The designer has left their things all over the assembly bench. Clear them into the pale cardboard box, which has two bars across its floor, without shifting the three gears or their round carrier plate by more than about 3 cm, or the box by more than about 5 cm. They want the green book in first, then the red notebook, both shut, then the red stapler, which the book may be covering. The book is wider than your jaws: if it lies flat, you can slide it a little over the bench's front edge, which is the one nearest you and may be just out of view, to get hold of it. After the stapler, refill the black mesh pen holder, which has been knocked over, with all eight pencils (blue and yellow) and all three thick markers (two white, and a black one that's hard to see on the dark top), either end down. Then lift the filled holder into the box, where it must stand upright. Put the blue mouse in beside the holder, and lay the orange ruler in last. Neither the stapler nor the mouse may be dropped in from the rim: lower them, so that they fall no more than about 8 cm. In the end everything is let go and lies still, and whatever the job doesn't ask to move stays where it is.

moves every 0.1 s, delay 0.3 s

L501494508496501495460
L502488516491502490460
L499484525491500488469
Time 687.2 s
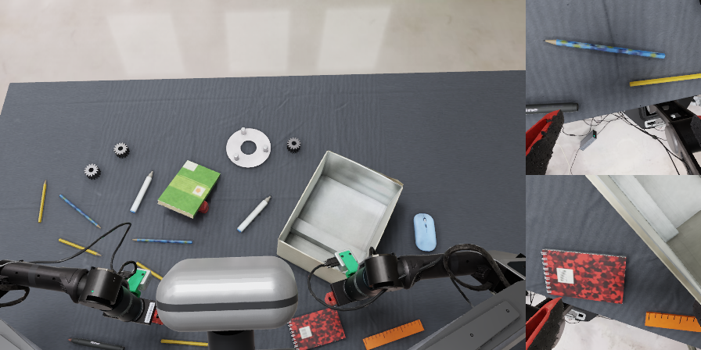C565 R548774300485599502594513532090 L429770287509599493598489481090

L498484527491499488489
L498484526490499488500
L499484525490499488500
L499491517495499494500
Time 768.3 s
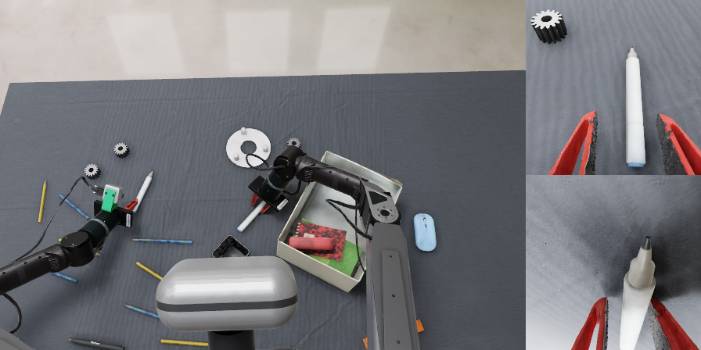C565 R494802367467593484575516436022 L404791372526557578595500469039

R501500499500500500486
R501477499
R501453498
R502439504507494501490
R504439507515489501490
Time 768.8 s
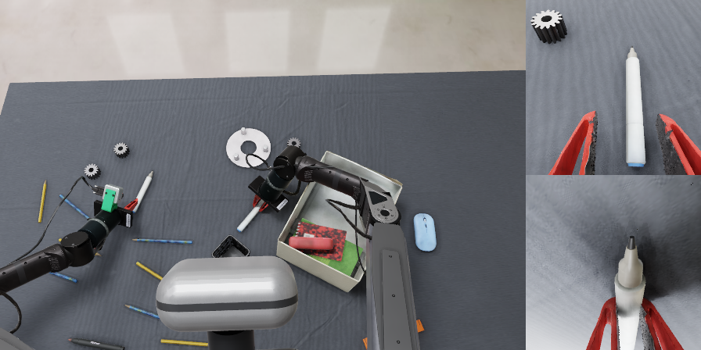C565 R494802367467593484575516436016 L404791372526557578595500469039

R505443504517487500490
R505444502516487500490
R501460498516488501490
R498477491517488501490
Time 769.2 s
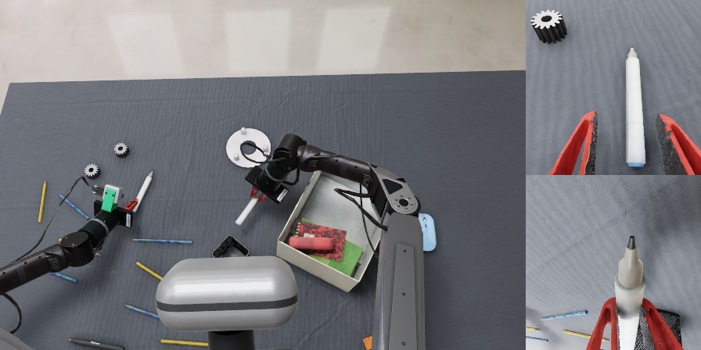C565 R493781367467594491581523446016 L404791372526557578595500469039

R494489484515487501490
R493489484515487501490
R493488486515488501490
R493487485516488502490
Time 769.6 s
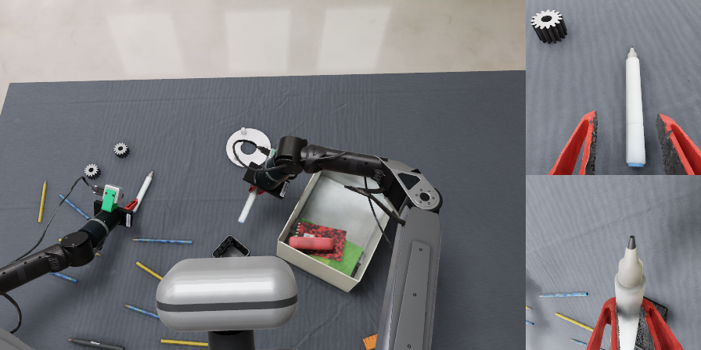C565 R492767364466594506588534468016 L404791372526557578595500469039

R493486486516487502490
R494487485515487501490
R493487486515487501490
R493487485516487501490
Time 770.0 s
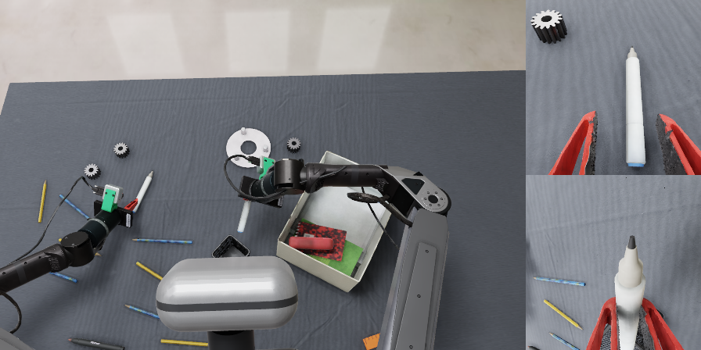C565 R489763358462590519591541492016 L404791372526557578595500469039

R493488485516488501490
R494489485516488500490
R494490484515487500490
R493489484515487501490
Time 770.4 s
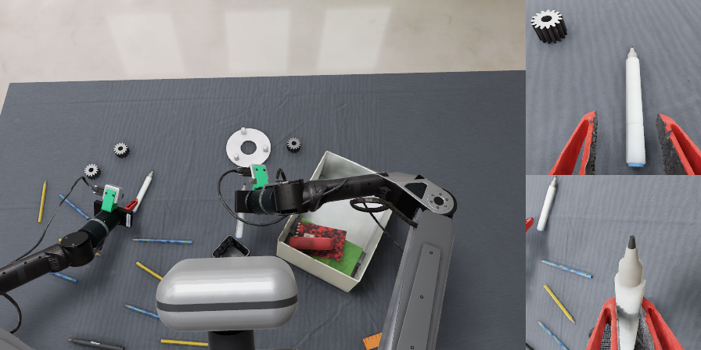C565 R485758353455584531589542517016 L404791372526557578595500469039

R494489484515488501490
R494489484515488501490
R493489484515487500490
R493489484515488500490
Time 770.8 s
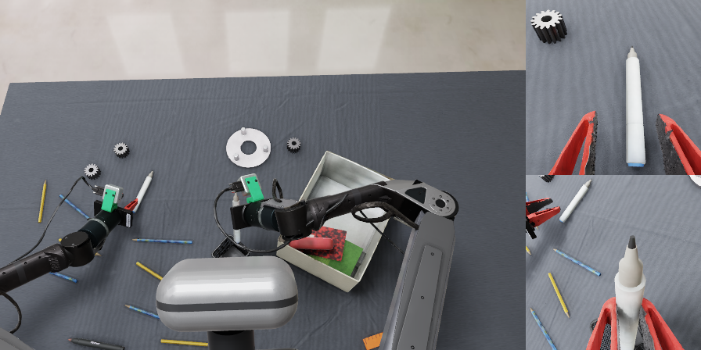C565 R482753346447575540583537542016 L404791372526557578595500469039

R493489484515488501490
R493490484515487501490
R493490484515487501490
R493489484515488501490
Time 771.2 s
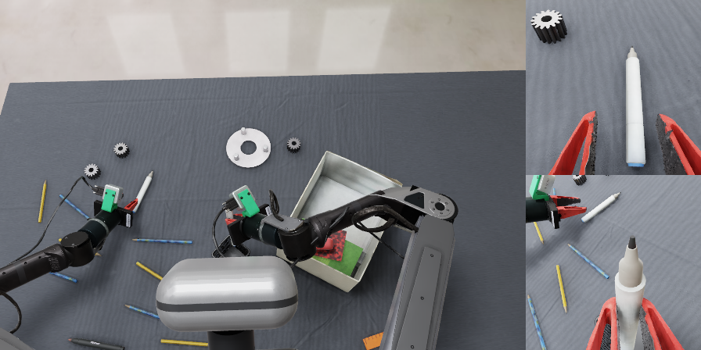C565 R479749340438565544573527563016 L404791372526557578595500469039

R495493489509493501490
R499498496502498501490
hold
hold
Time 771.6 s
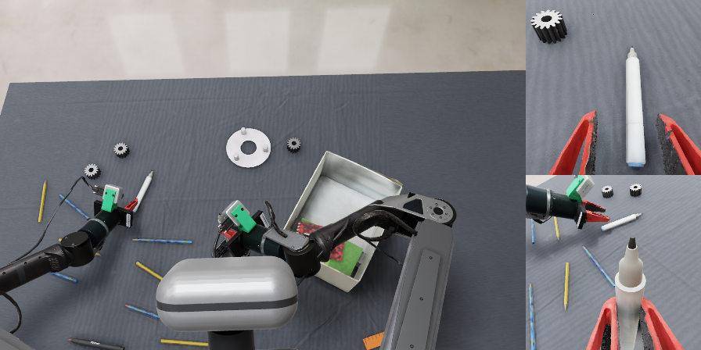C565 R476745334430555546561514578016 L404791372526557578595500469039

hold
R501506501
R502512500
R502516499
R502516501
R502516501
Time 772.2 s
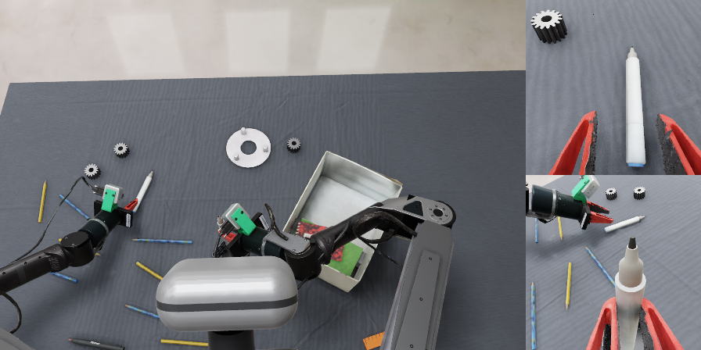C565 R476746333429554545560513579016 L404791372526557578595500469039

R502516500
R502512500
R502512501
R502514502
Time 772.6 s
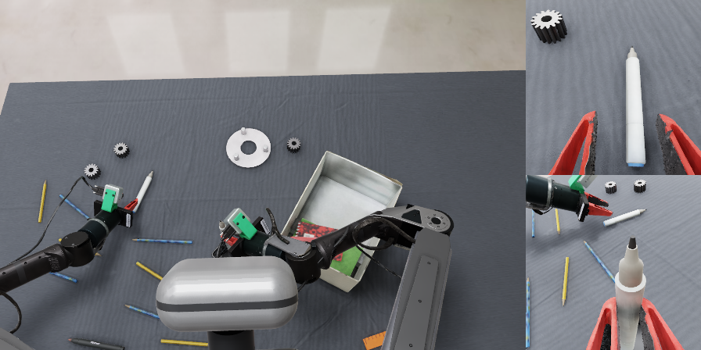C565 R476752333429554545560513579016 L404791372526557578595500469039

R502517501
R502517500
R502516500
R503516500
